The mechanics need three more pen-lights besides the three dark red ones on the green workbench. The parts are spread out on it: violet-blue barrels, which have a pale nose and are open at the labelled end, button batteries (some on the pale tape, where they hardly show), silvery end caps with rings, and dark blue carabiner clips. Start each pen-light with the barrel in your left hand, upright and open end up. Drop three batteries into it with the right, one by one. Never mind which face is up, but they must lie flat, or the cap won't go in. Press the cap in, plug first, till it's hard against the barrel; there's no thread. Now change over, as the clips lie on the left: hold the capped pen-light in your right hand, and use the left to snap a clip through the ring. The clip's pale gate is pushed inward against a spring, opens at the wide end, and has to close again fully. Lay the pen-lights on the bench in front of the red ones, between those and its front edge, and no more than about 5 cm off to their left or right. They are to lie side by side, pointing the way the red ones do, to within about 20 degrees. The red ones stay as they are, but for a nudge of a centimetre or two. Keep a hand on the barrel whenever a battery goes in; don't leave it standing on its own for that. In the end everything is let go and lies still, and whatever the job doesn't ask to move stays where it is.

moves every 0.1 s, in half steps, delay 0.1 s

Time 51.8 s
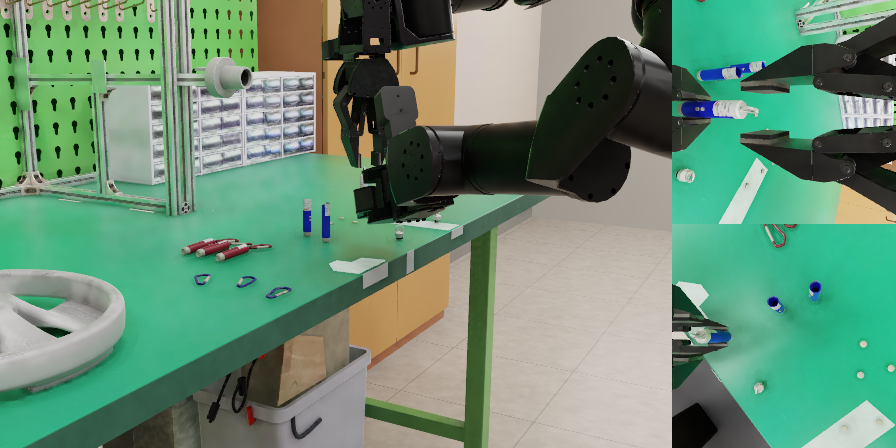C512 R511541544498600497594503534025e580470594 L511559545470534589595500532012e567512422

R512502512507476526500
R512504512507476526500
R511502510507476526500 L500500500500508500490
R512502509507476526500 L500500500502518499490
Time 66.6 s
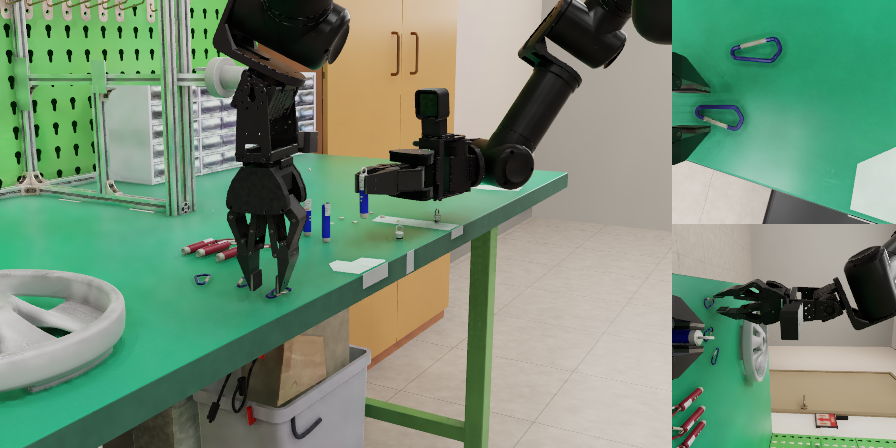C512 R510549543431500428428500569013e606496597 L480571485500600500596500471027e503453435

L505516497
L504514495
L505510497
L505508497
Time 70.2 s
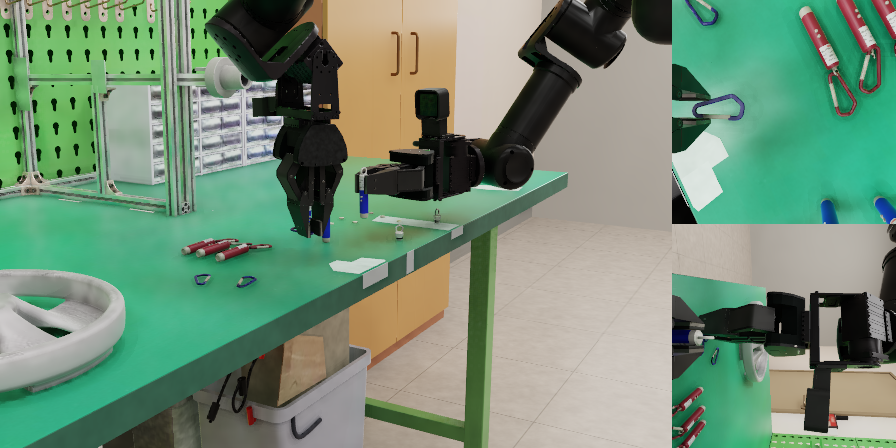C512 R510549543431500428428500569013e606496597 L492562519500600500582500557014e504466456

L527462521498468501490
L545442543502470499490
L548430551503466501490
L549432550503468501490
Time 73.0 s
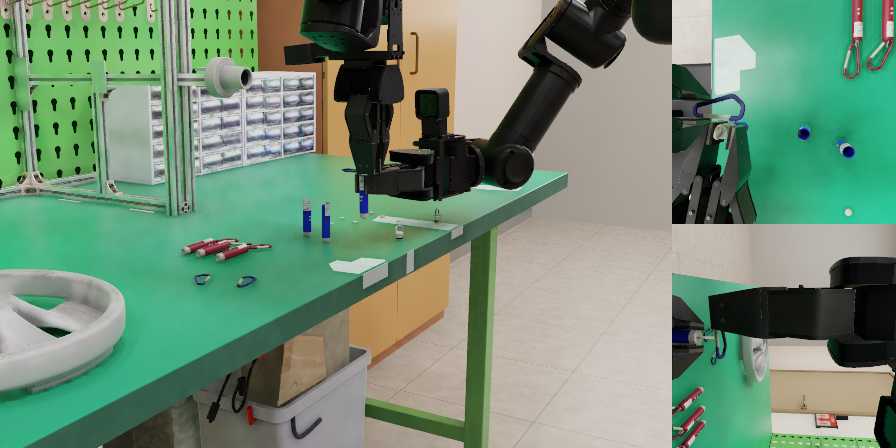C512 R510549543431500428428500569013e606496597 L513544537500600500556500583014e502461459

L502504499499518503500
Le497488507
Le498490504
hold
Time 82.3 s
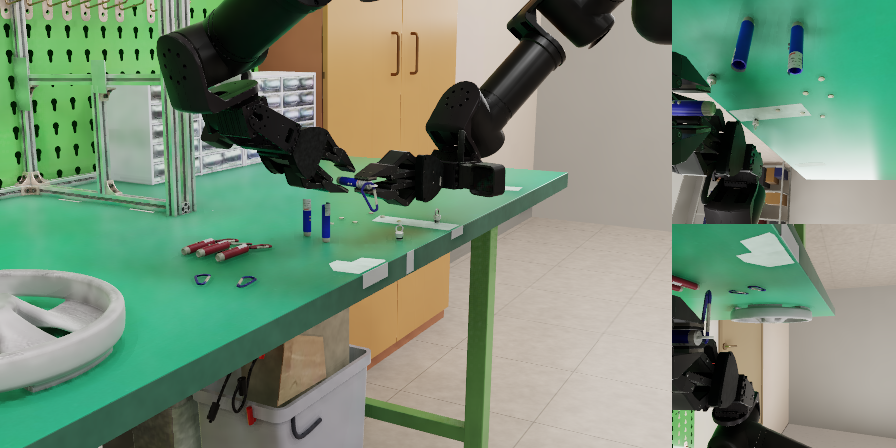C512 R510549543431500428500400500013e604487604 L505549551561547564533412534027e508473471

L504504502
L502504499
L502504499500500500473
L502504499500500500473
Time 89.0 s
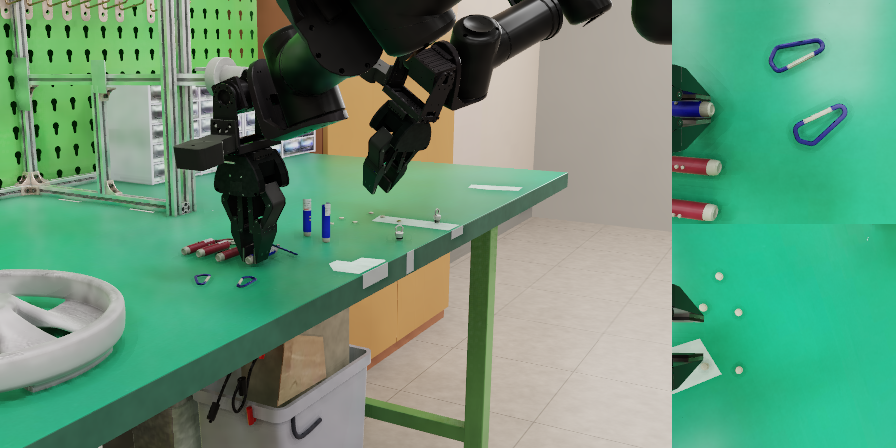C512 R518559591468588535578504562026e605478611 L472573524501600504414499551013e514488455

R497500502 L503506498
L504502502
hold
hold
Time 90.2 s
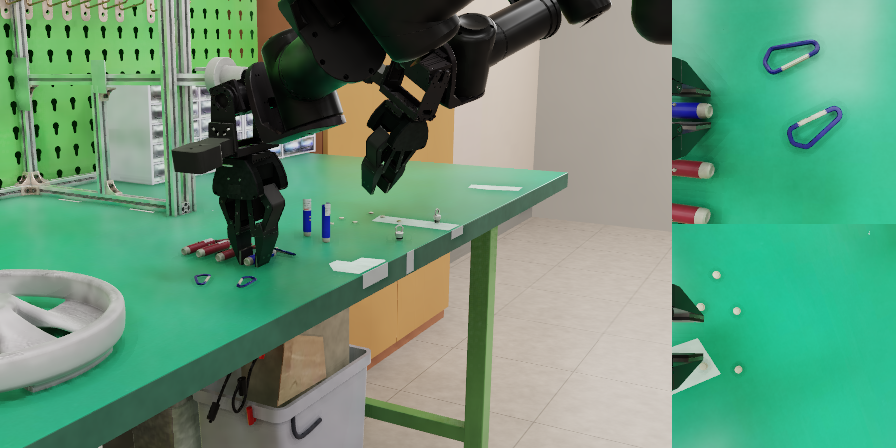C512 R517560592469589533579504561026e605477611 L472574523502600503414500551021e515490455

hold
hold
hold
L500468500
L503438498498502501500
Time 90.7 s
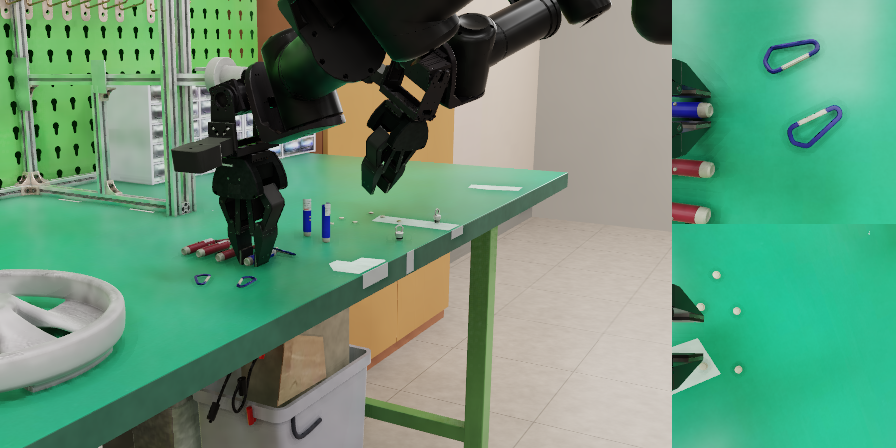C512 R517560592469589533579504561026e605477611 L473573523503600503414501551020e515489454

L496452500
L509458492500512504510
L527450479496520505510
L528444476496522505508
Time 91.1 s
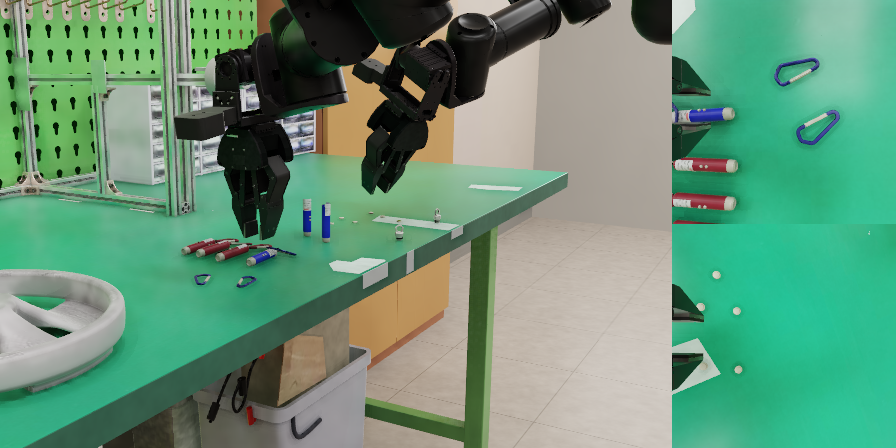C512 R517560592469589533579504561026e605477611 L475563522501600502417500556025e513485450

L514468489498554504500e479454461
L501490494499586503500e475446471
L489494490499594503500
Re492490502 L488496491498592501500
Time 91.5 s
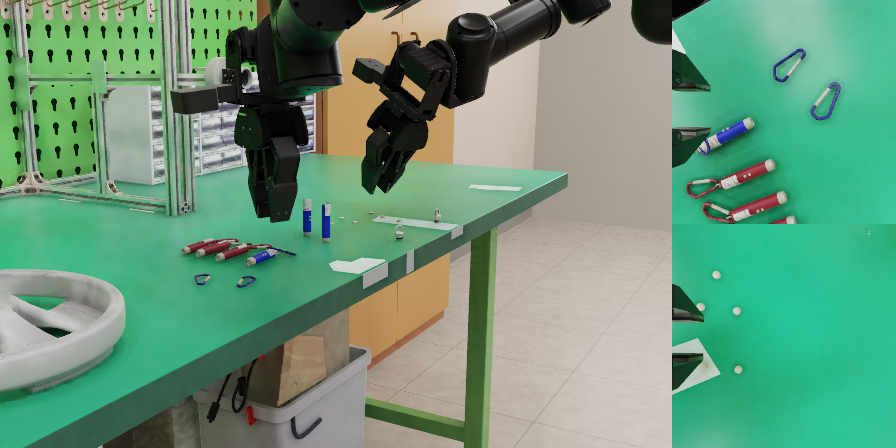C512 R517560592469589533579504561026e605477611 L479557521500600501445499583030e509479443

Re491488501 L487496494499592503500
L488496496499594503500
L489496497498594501500
L490496499499594503500
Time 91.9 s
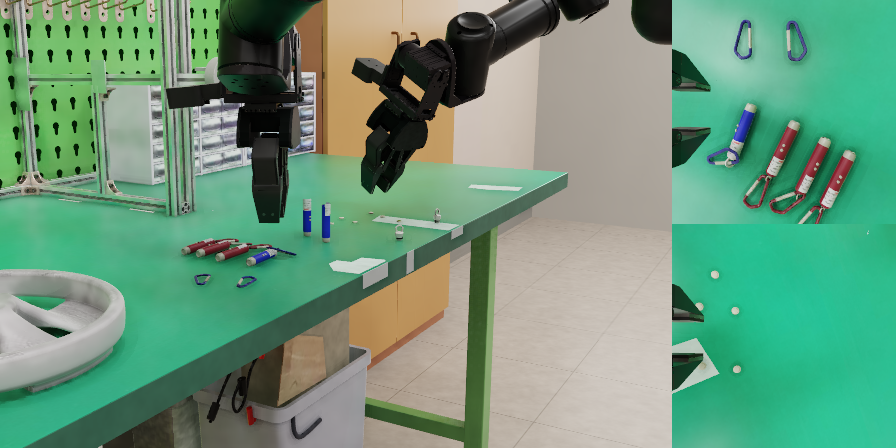C512 R517559592469589533579504561026e604476612 L479558519501600501522499598030e506471447

L489494502499592503500
L492494502498592501500e490454575
L502494515511560507500
L510496524526530512500
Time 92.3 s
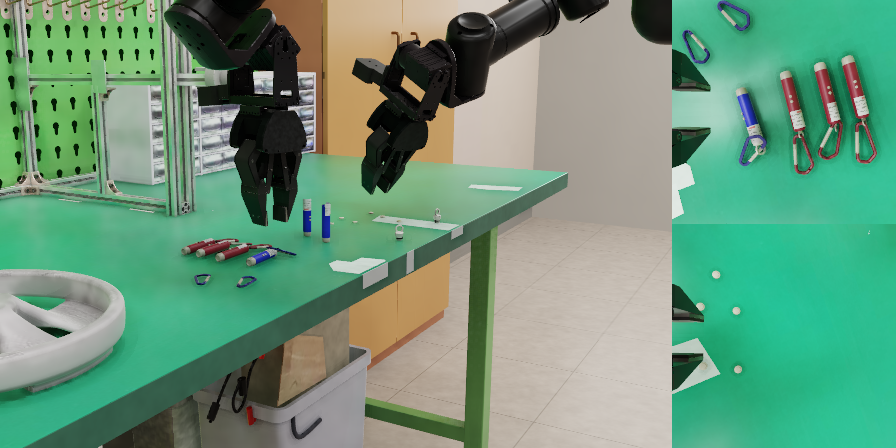C512 R517560592469589533579504561026e604476612 L478558520499600503577499564030e503465458

R500508512490508492500 L520506521532518511500
R500516526480516487500 L529514517530516507500
R492512540478520488500 L531516521530516507500
R494514539480522487500 L529514520531516509500
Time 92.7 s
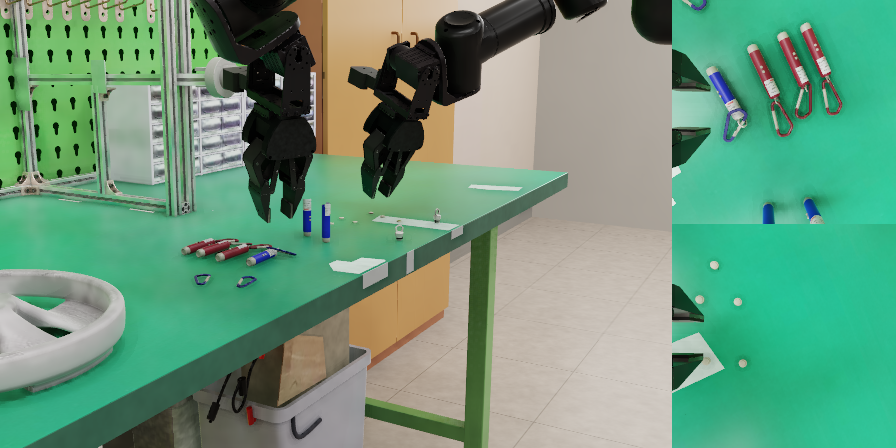C512 R518562594478594526583504555026e603475611 L480558526492596525586494551030e504466446

R494514536479520485500 L532516518531518509500
R495514534477520486500 L531516516530518507500
R494514539478520488500 L533518515530516507500
R494516536477520486500 L532518513530516507500
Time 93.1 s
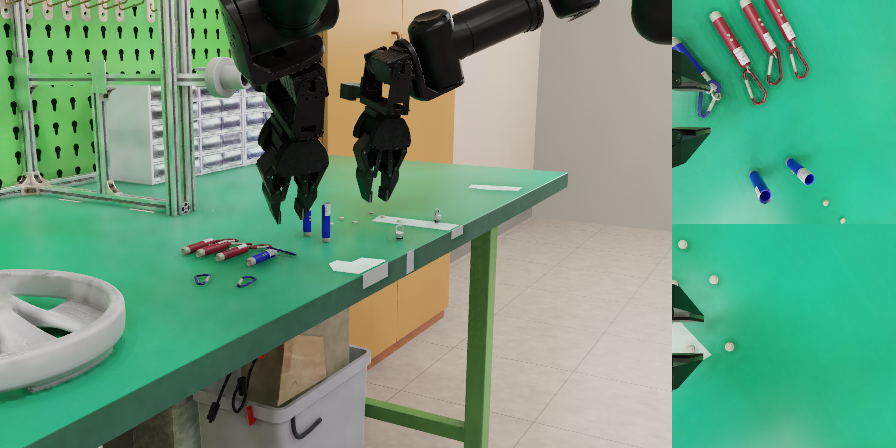C512 R518566600492599511591503542026e600475609 L484559532489586549592491537030e507468435

R496524531483518487500 L534520514529516506500
R494530525489514490500 L532520513530516507500
R499530510495506496500 L532522513529516508500
R501526502 L532524511528516507500
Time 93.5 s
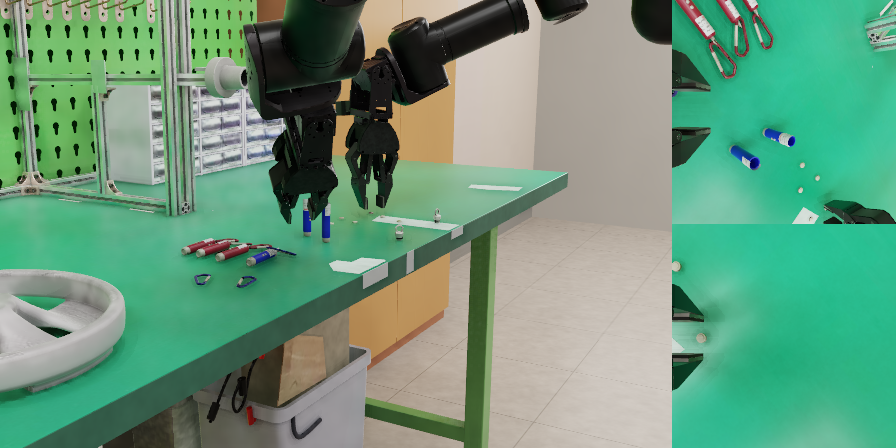C512 R517571606500600500595500532026e594476604 L488560538490571570597491522030e511473428

R503516498 L529522513530516507500
R503508501 L528524511529514508500
L523524502514508503500
L518520503513508502500
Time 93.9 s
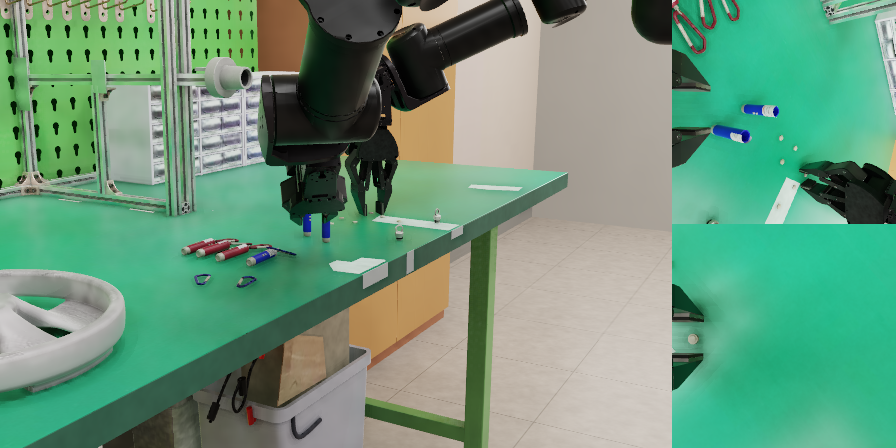C512 R517573606500600500595500531026e593477603 L492561542494554584599495510030e514479427

Re505510497 L516510511519510505500
Re505512497 L518518506514508503500
R502502496 L515516502508506502500
L512512504511506503500
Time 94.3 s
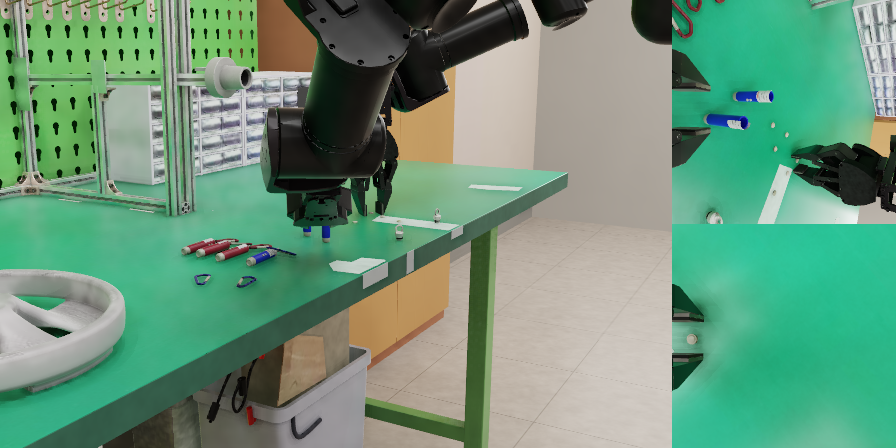C512 R517573606500600500595500531026e593478602 L495562544498544590600497503030e516483429

L513512506514506503500
L515514505514506503500
L512512504511506503500
L507510500
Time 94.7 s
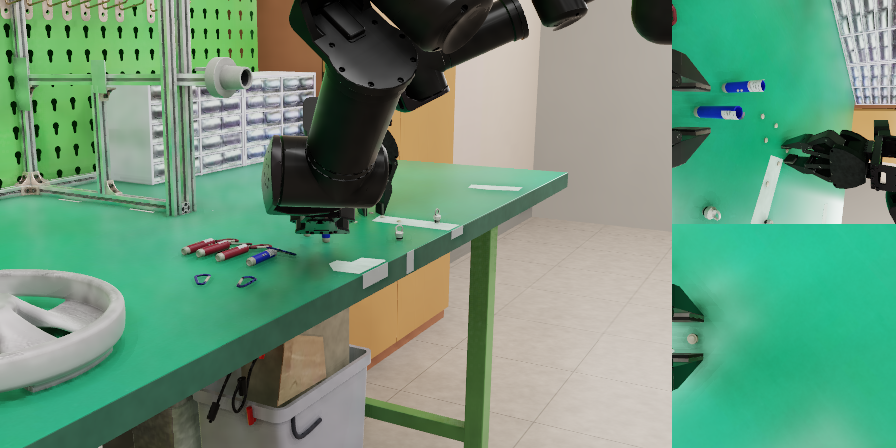C512 R517573606500600500595500531026e593479602 L497563546502535594600500498030e518488432

L505506497
L503504498
L503504498
L505504497
L504502500
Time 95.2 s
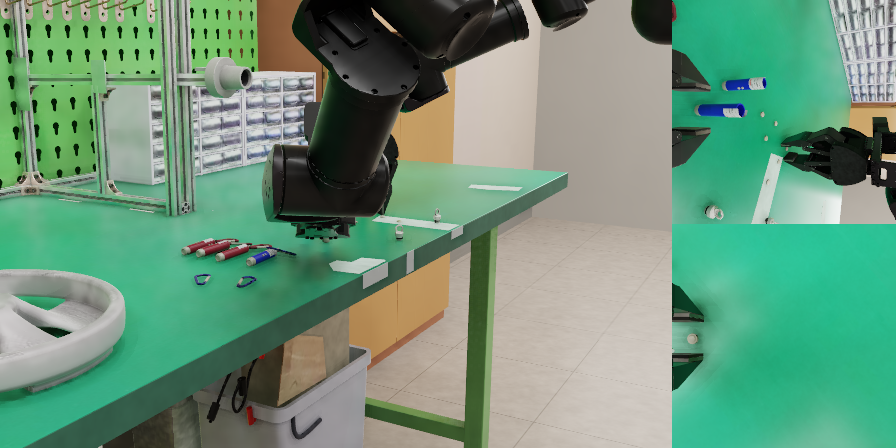C512 R517573606500600500595500531026e593479602 L497564546502534594600501498030e519489433

hold
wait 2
L503514520497494499500
L502526538493488500500
L507526545494492499500
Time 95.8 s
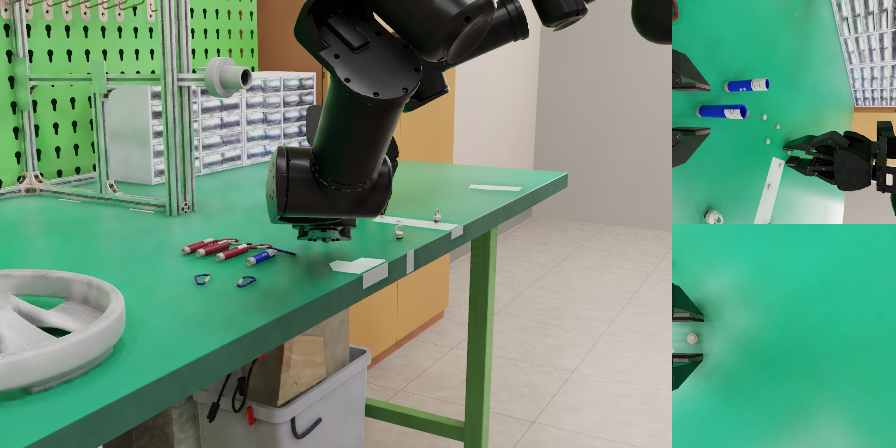C512 R517573606500600500595500531026e593479602 L497566548499536593600501501030e519490434

L502520546497496499500
L495514534
L494506525
L490500511
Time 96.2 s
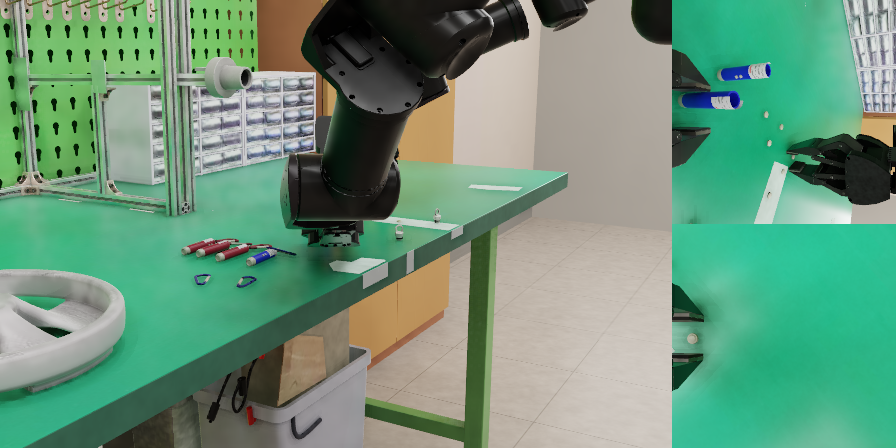C512 R517573606500600500595500531026e593479602 L499571556497538593600500504030e520494441

L491496505
R500500500500500500474 L492496502501500502470
R500500500500500500474 L492496502501500502470
R500500500500500500485 L494498501500500500482
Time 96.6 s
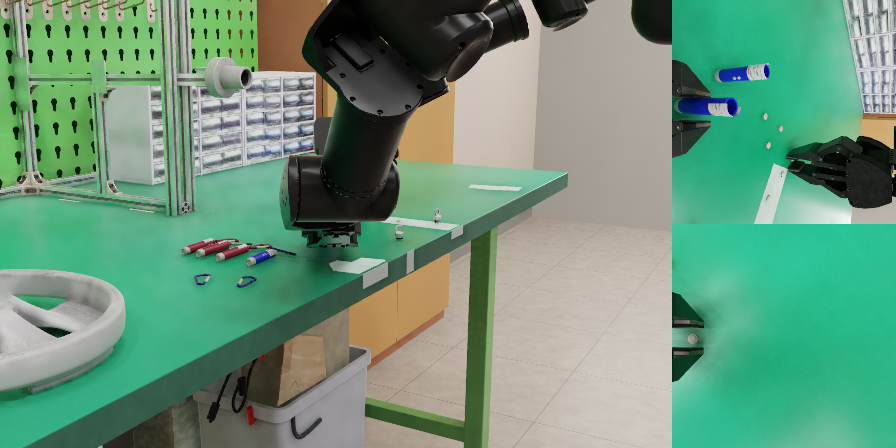C512 R517573606500600500595500531012e593479602 L498571557496537593600500504015e520494442

R500500500500500500494 L494498501500500500488
R500500500500500500494 L494496501501498502488
R500500500500500500493 L497498502501498502488
R500474496 L505474497500498500490
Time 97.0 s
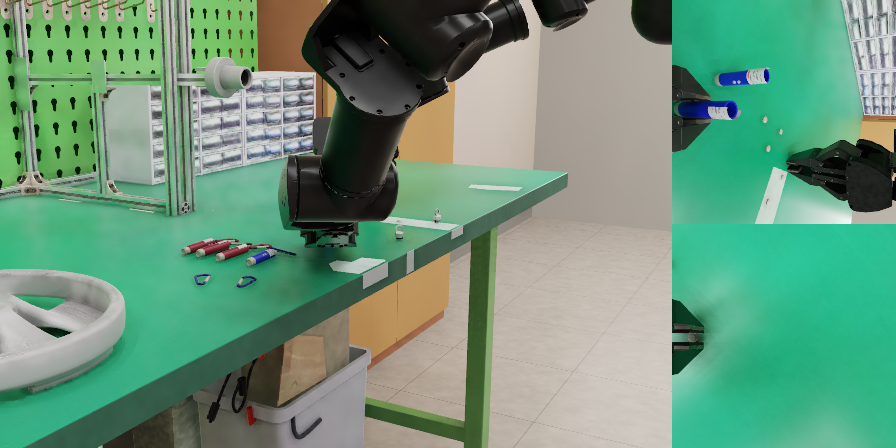C512 R517573606500600500595500531007e593479603 L497571557496537593600500505013e520493441

R499448491 L512450493500494500490
R487442468 L522452479500486500490
R483448449 L538470470500480500490
R486458438 L547484466501480497490
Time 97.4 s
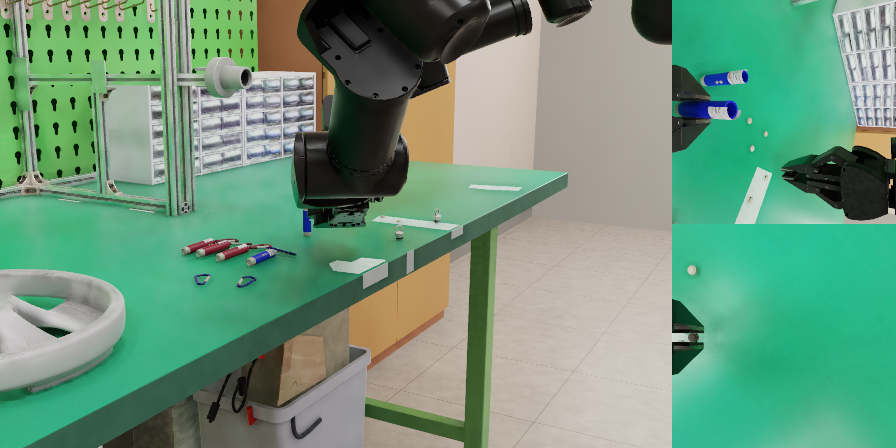C512 R518567603502600501595498531007e596477606 L499563555490537592599501511013e518490436

R487462437 L548494468500484496490
R488462435 L542498469499486498490
R487464433 L537498472499486498490
R486466431 L532502476498490497490
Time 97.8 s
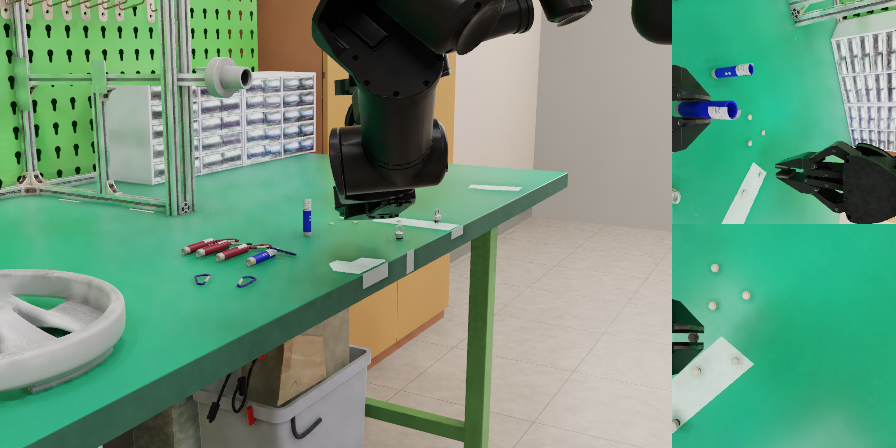C512 R517559589501600501595498531007e596477606 L506559549476536590597501526013e520488428

R485466430 L525502480499492498490
R486466431 L520502483499492498490
R485464430 L518506487
R487464428e471480487 L509506492
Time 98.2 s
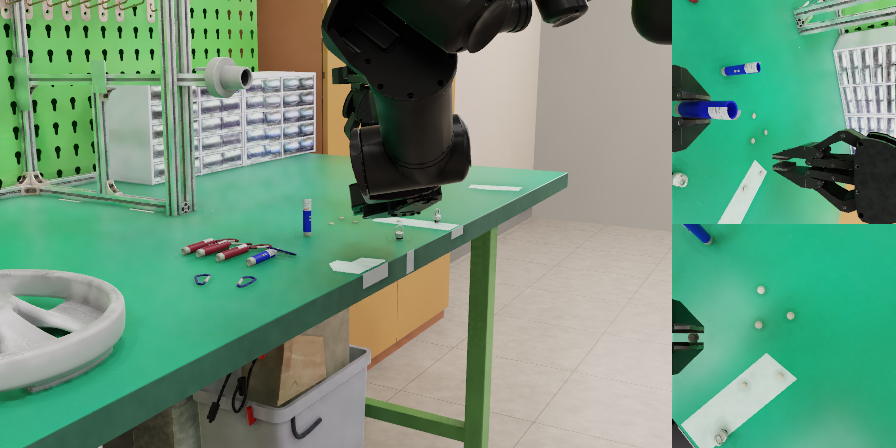C512 R516553577502600501595498531007e593477604 L510558547471536588595500531013e521488426

R485464430e469476488 L505508492
R483464435 L506506494
R488464430 L506506494
R490470434 L506506494
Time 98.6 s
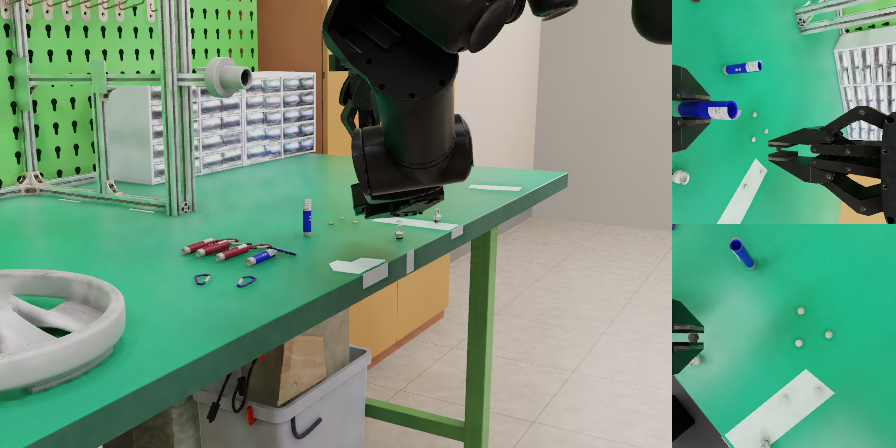C512 R514547563501600500595499530007e588474601 L510558546471537588595500531013e521488426

R488478439 L504506495
R489486444e470482478 L501504497
R490490450e471478480
R489490471
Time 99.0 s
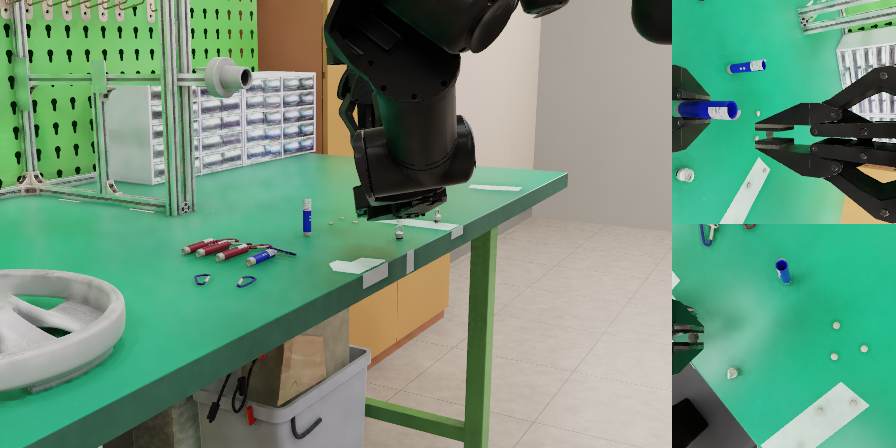C512 R513545552501600500595499531007e584473596 L511559546471537588595500531013e521488425

R493494476
R494498475
R493498474
R494498478
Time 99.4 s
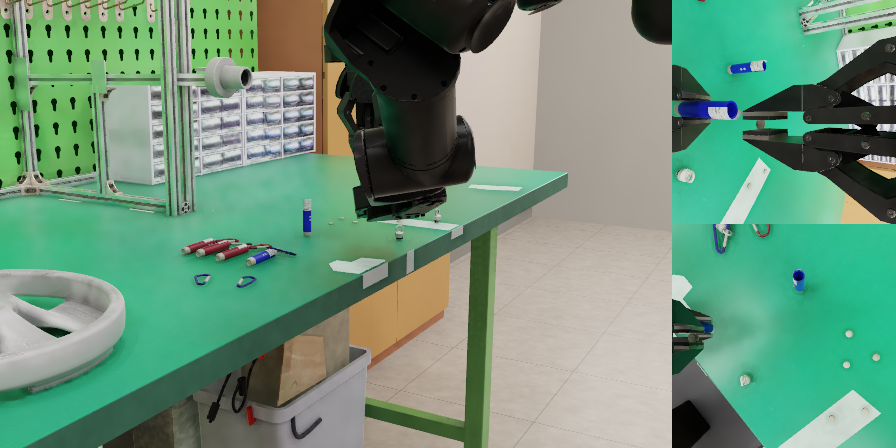C512 R512544547501600500595499531007e581472594 L511559546471537588595500532013e522488425

R496498482
R497498483
R496500482e490490492
R496500482e489490490
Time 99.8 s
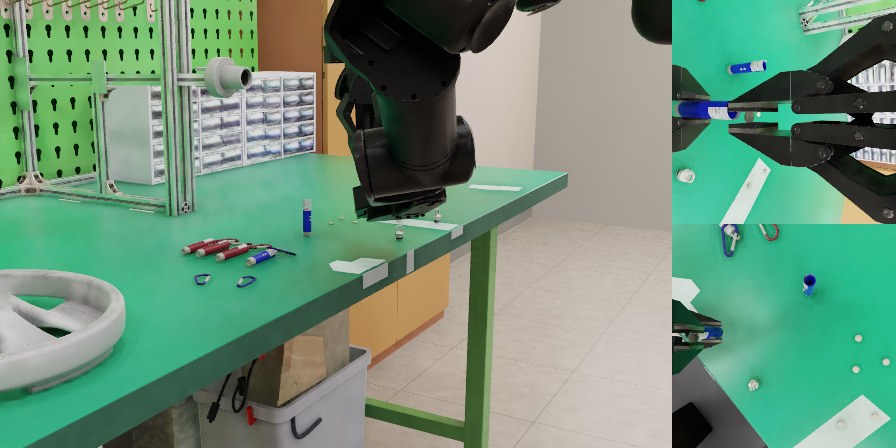C512 R512544545501600500595499531007e580473592 L511559546471537588595500531013e522488425

R492494491
R492494495
R494496499
R496496498
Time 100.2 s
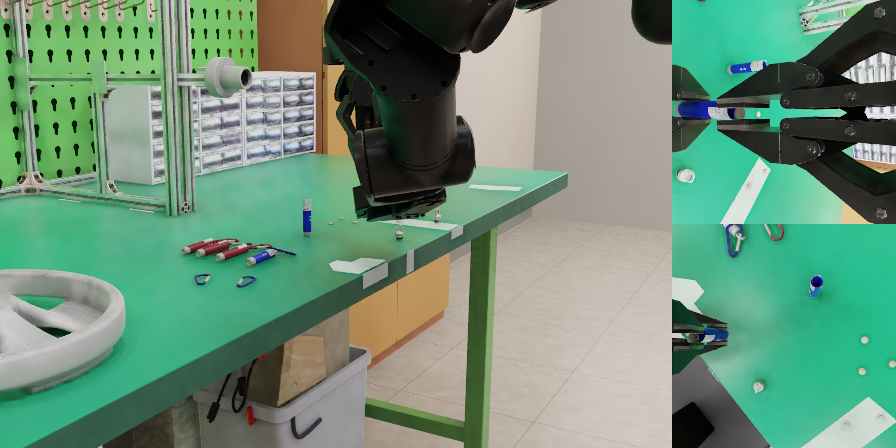C512 R512545543501600500595499531007e579472591 L511559546471537588595500531013e522488425

R495496496
R496496498
hold
hold
hold
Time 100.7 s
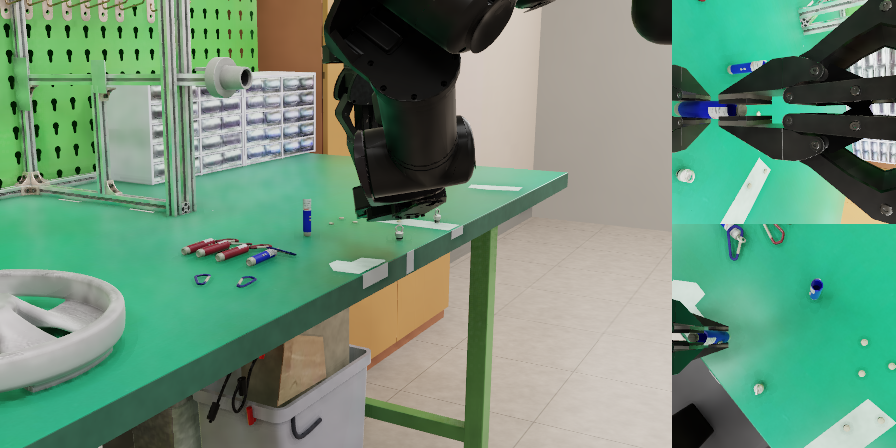C512 R511544542500600500595500531007e579472591 L511559546471537588595500531013e522488425

hold
R500504500
R499506503
R501508502
R503508501
R503506501
R501504502
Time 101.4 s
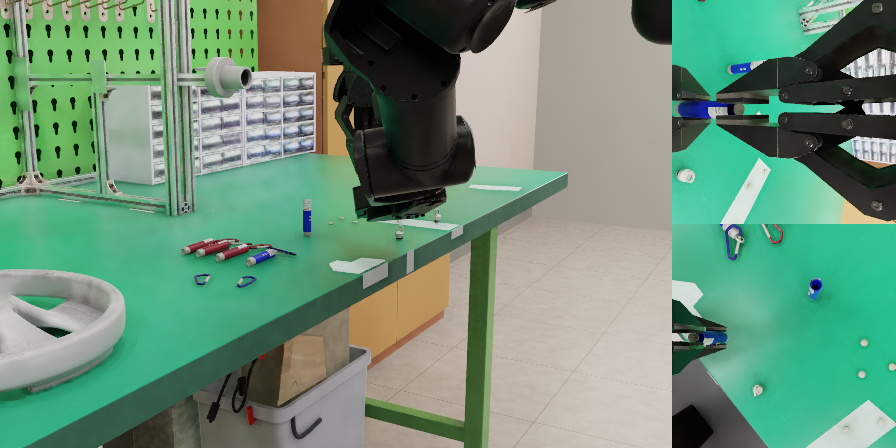C512 R511545543500600500595500531007e579472591 L511559546471537588595500531013e522488425

hold
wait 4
R500500500500500500514
R500500500500500500509
R500500500500500500506
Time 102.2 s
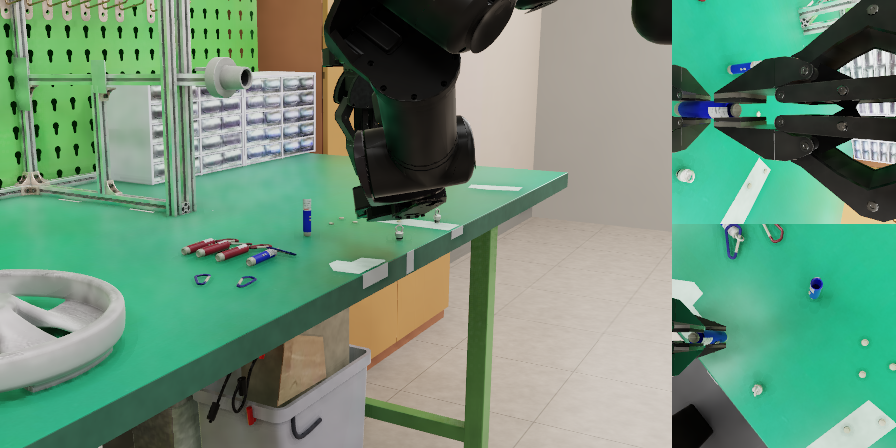C512 R511546543500600500595500531012e579472590 L511559546471537588595500531013e522488425

hold
hold
hold
R500494526500500500509
R498486550500500500509
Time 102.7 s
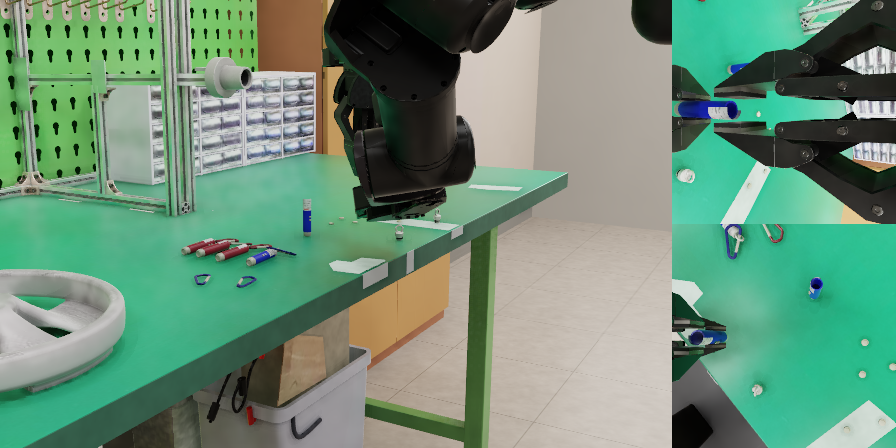C512 R511546543501600500595499532017e579472591 L511559546471537588595500531013e522488425

R494494570500502500506
R495506571
R497516575
R498508546
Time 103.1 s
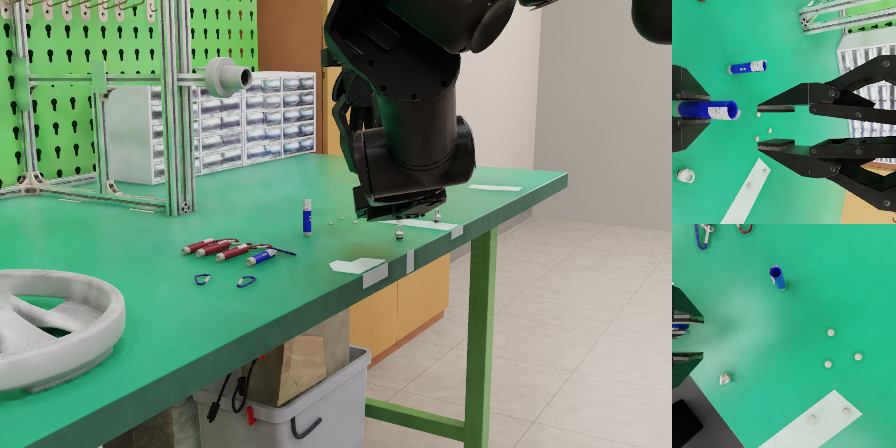C512 R511546556501600500595499532024e583471597 L511559546471537588595500531013e522488425

R497518542
R496534547
R499546564
R502528538e514518503
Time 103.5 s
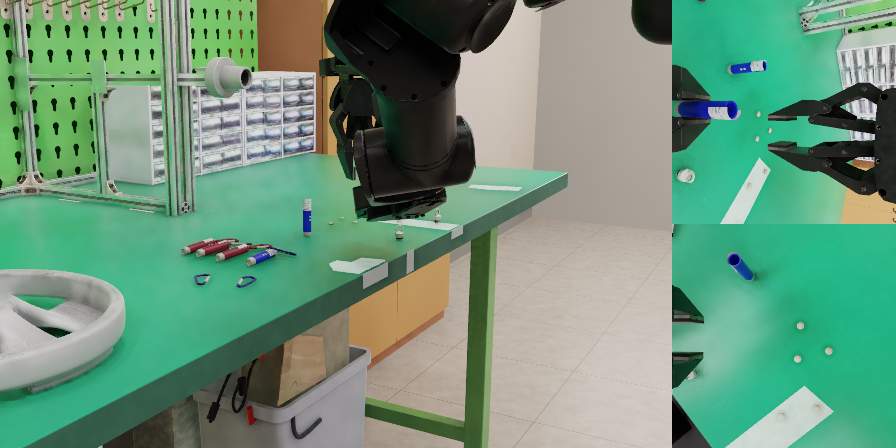C512 R510550564500600500595500532024e585471599 L511559546471537588595500531013e522488425

R501528537e513520502
R498538543
R499546559
R500542557
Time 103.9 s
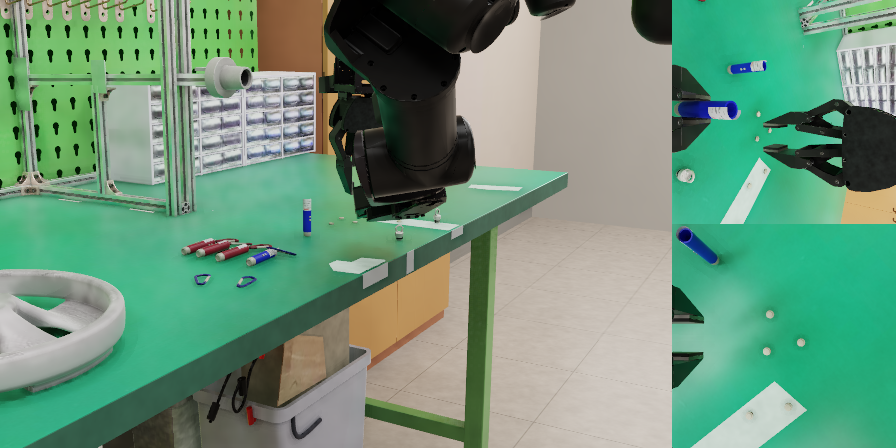C512 R510559575500600500595500532024e587474600 L511559546471537588595500531013e522488425

R502538548
R500532538
R499520522e502516492
R499518510e503518489
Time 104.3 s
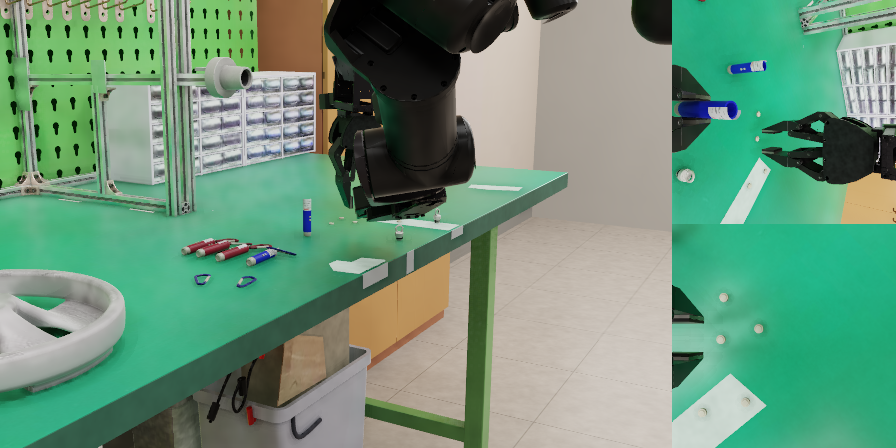C512 R510566585501600501595499531024e588476599 L511559546471537588595500531013e522488425

R499522503
R499520506
R499514506
R498512504
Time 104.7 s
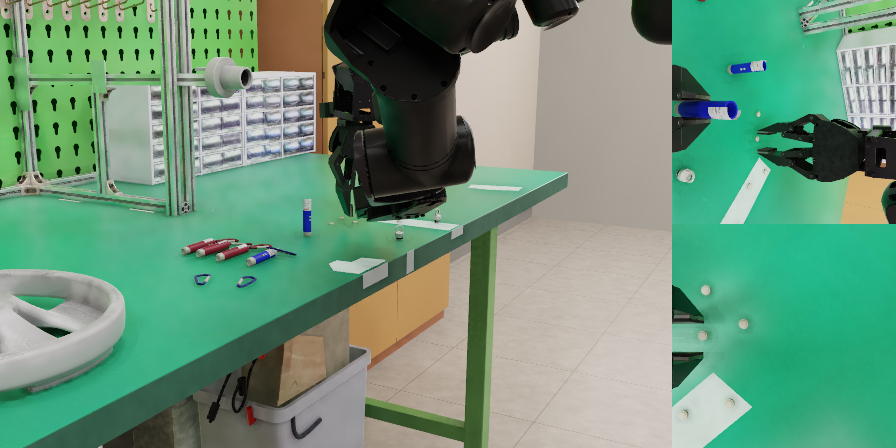C512 R510570587501600500595499531024e588479597 L511559546471537588595500531013e522488425

R499514498
R498514497
R500516496
R500510496
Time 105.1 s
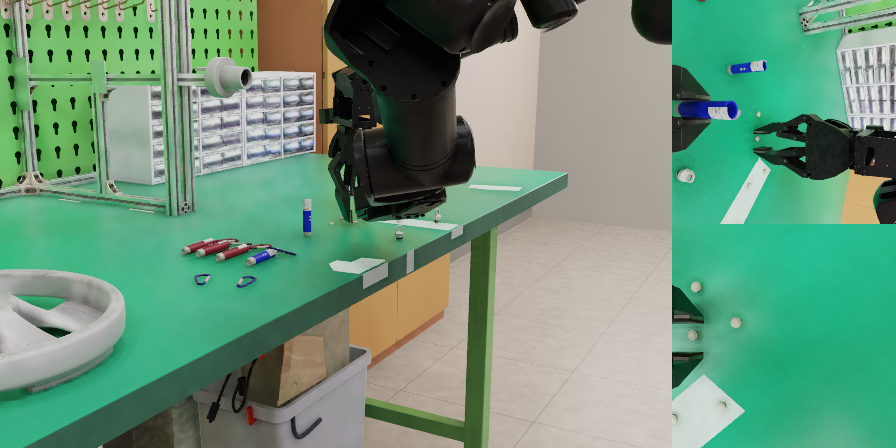C512 R510572587501600500595499531024e587479596 L511559546471537588595500531013e522488425

R500504496
R498500497
R498500497
R500500496
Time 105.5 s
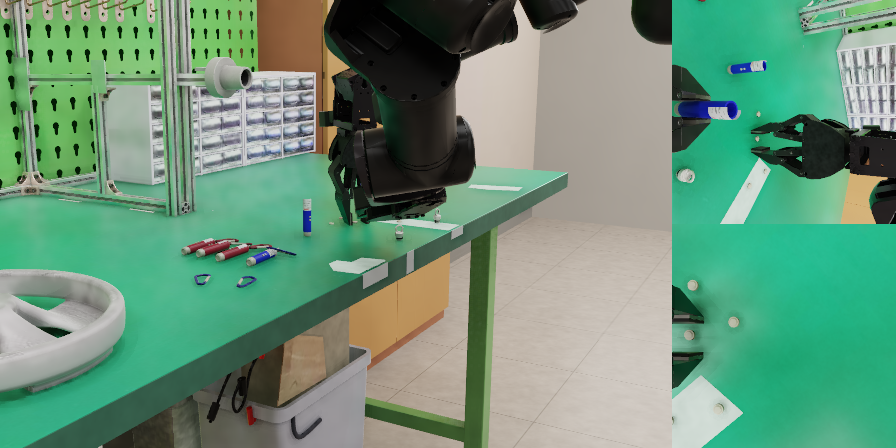C512 R510573587501600500595499531024e587480595 L511559546471537588595500531013e522488425

R500500496
hold
hold
hold
R499500498500500500476
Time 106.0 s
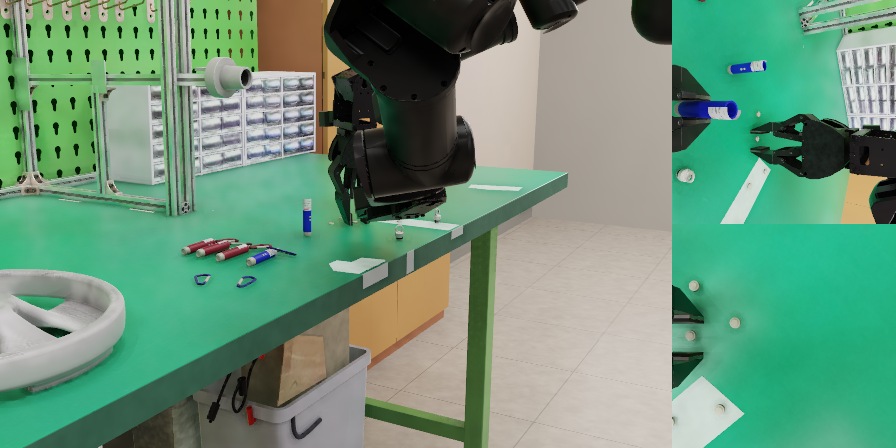C512 R510573587501600500595499531024e586480595 L511559546471537588595500531013e522488425

R499500498498500501476
R500502500500500500487
R501502502500500500493
R501502502500500500493
